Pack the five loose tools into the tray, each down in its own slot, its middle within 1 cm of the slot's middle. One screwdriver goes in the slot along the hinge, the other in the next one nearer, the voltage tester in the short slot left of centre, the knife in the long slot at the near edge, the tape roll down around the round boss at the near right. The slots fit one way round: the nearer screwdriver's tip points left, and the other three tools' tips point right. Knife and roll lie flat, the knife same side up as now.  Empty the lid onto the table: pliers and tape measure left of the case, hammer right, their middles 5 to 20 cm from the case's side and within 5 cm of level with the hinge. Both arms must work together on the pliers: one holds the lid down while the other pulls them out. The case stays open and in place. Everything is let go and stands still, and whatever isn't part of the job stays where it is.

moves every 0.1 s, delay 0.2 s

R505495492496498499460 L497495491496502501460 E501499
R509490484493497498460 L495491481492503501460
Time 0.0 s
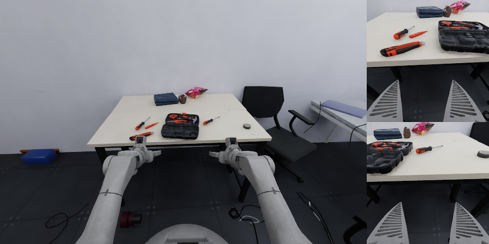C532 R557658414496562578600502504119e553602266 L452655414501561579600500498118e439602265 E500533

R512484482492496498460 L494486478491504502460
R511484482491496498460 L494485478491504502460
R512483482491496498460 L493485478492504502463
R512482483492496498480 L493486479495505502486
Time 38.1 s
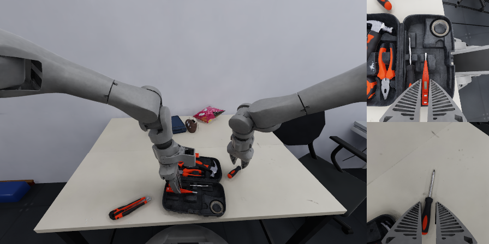C532 R569644377522594526577499437034e610522310 L496643342517598498490500401015e424503318 E500533

R502501500
hold
hold
hold
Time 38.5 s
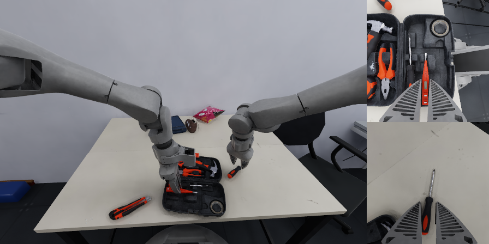C532 R569644377522594526577499436034e611524310 L496643342517598498490500401015e424503318 E500533

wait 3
R500507500 L501503500
R501513500 L502506499
R502512501 L502506499
R502511500 L501506500
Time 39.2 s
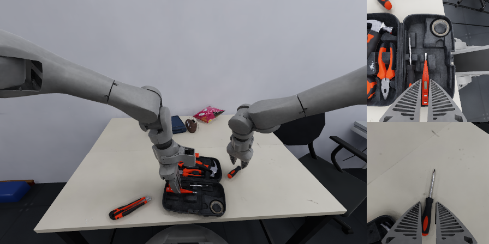C532 R569645377522594526577500436034e611524310 L496643342517598498490500401015e424504318 E500533

R501510500 L501505501
R501510499 L501505500
R502508500 L501504500
R502506500 L501504500
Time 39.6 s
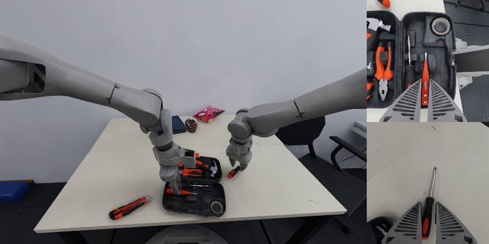C532 R569649377522594526577500436034e610526310 L496645342517598498490500401015e425505319 E500533

R502504500 L502505500
R502503500 L502506500
R502503500 L501506500
R502503500 L501505500
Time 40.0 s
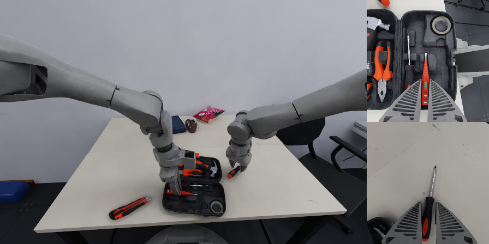C532 R569650377522594526577500436034e610527310 L496646342517598498490500400015e425506319 E500533

R501501500500500500494 L501503500501500500514
R501501501500500500494 L501501500501500500505
R501501501500500500488 L501501498
R500500500500500500488 L502500497
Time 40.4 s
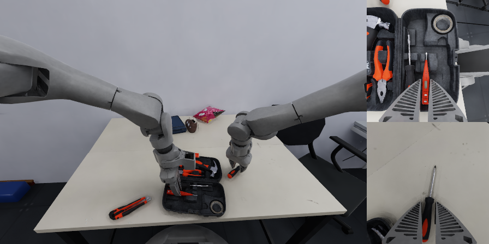C532 R569651377522594526577500436029e610528310 L496648343517599499490500400020e425507319 E500533

R499500499500500500488 L502500497
R499500500500500500489 L501500498
R499500500500500500494e502504498
R499500500500500500494e503504498
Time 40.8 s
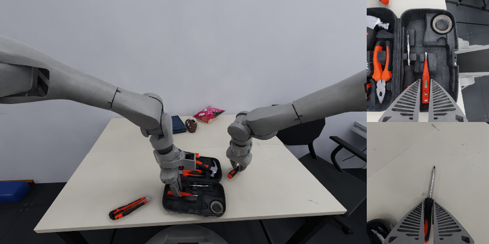C532 R570651377522594526577500436019e610528310 L496648342517599499490500400020e425507319 E500533

R500501498500500500494
R500500499500500500504
hold
hold
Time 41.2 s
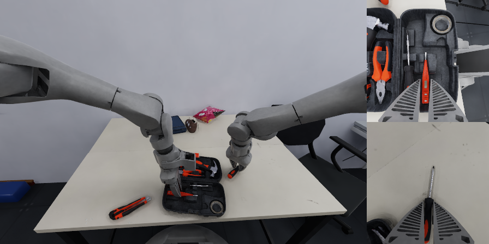C532 R569651378522594526577500436019e610528310 L496648342517598499490500401020e425506319 E500533

hold
R500479499 L495482499500499500500
R500459499 L490464498500497500500
R496461503501497501500 L478471498500493499500
R494475503501495501500 L468488496500489499500
R495485499501495500500 L464497494500488500500
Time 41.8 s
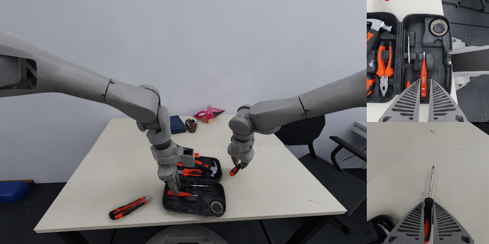C532 R570643376522594526578499437019e612525309 L494640340518598499493500400020e421503316 E500533

R494491498501492500500 L465498493501488500527e462508478
R492494497501488500500 L464499492501488499527e460509474
R492496498501487500500e503485495 L463501490500488499516
R491496497501487500500e502484496 L464499491500488499500
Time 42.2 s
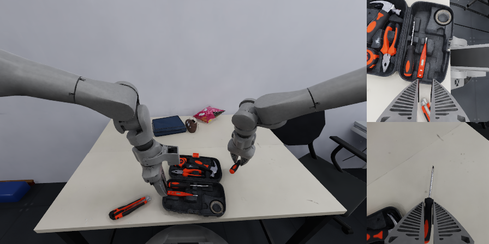C532 R567638375519594528583499445019e614521306 L481638337518598502508501400036e408503308 E500533

R488494499501486500500 L464498493500488499500
R488495498501487501500 L465498493500488499500
R490497497500487501500 L464498495501488499500
R490498496500487500500e500485498 L464498494501487499500
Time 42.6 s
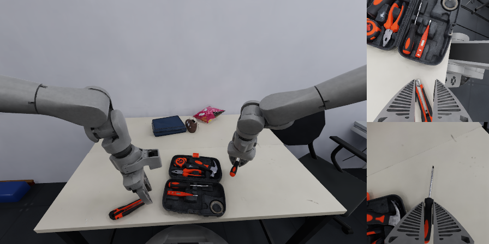C532 R564638373514594531592499461019e615516305 L466639333518598504524499403044e395505296 E500533

R490498497501487500500e498483499 L465498493501487499500
R487495498502484500500 L469508495501489499500
R486495496501482500500 L473519495501491499500
R490497496500488500500 L485515496500494499500
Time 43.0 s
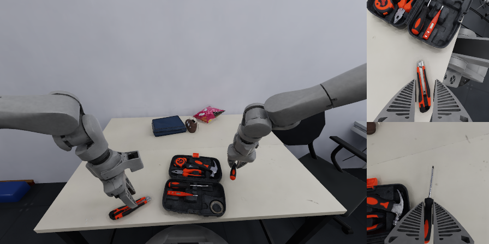C532 R560638370507594533598500479019e616512303 L452639330518598508540500408044e385509282 E500533

R490497496501488500500 L497506496
R488498494501484500500e500488497
R485498492500481500500e500489497 Le502492502
R485496494501480500500 Le503490503
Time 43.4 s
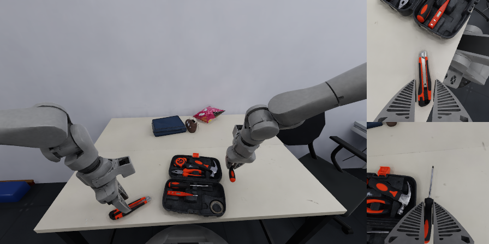C532 R555638367501594534600500499019e616510302 L447644328518598509546500411044e382513276 E500533

R486498492501480500500 L499494512
R486498491500481500500 L499499503
R485497492500481500500 L499502496
R486498493500481500500 L499502497
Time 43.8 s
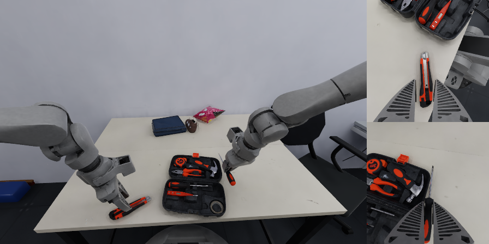C532 R550638363491594533596500527019e617506301 L447643329518598510546501411044e382511277 E500533

R487498493501481500500e503502498 Le504488504
R488498493501481500500e503504498 Le505487505
R485499491500481501500 L500494510
R485499491500481500500
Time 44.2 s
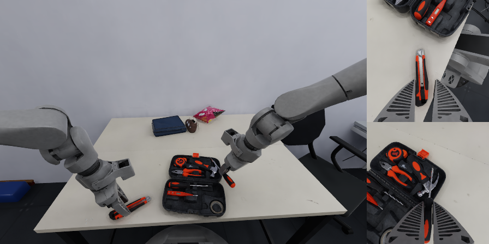C532 R544637360483594530585500552019e616505301 L447645327518598509546499411044e383510278 E500533

R486498494500481500500 L498503494
R485497495501481500500 L498503496e505488505
R485497495501481500500e497501504 Le506486506
R485497493501480500500e497502504 L500495509
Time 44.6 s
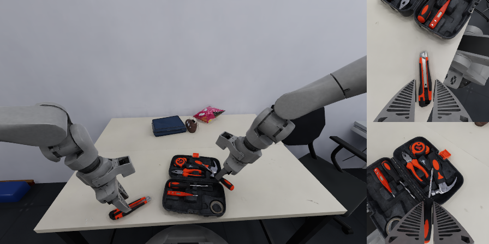C532 R538638355475594523568501573019e615505301 L447644327518598509546499411044e383508278 E500533

R487500492500481500500
R486500492500481500500 L499502496
R485499493500481500500 L499502496
R484498493501481500500 Le504491503
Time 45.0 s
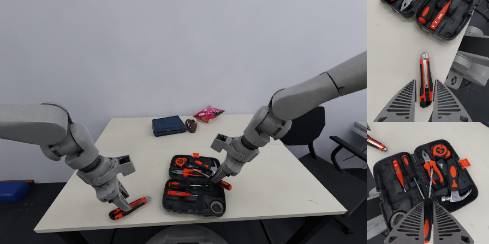C532 R533637351470594515546500589019e614504303 L447644329518598510546501411044e385505280 E500533

R484498493501481501500 Le504491504
R483498493500481501500 L499498504
R484499494500482500500
R486499495501483500500e493504508 L499501499
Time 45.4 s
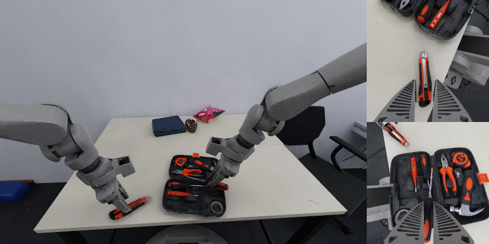C532 R528637347466594507520500598019e610503306 L447644328518598510546500411044e385504281 E500533

R489499496501487501500e497505505
R494503497500494501500
R496505500500497500500
R497506500
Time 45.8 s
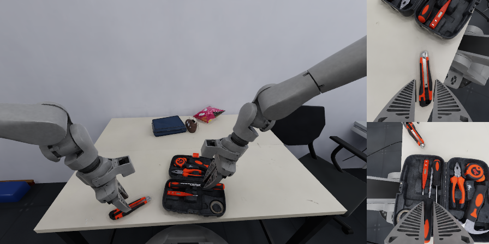C532 R523637344466594500500500600019e608504309 L447644328518598510546501411044e385503281 E500533

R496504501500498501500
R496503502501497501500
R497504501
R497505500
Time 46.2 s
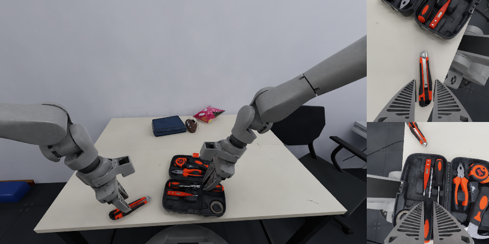C532 R523640344466594499498500600019e607505310 L447644328518598510546500411044e386503281 E500533

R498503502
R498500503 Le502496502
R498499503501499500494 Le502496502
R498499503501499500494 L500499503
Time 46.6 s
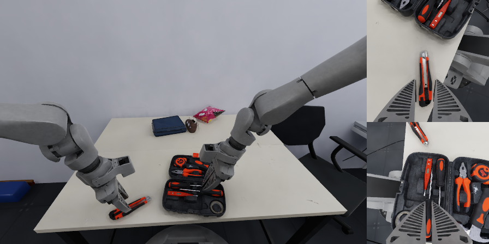C532 R522641343466594498497500600011e606506310 L447644328518598509546500411044e386503281 E500533

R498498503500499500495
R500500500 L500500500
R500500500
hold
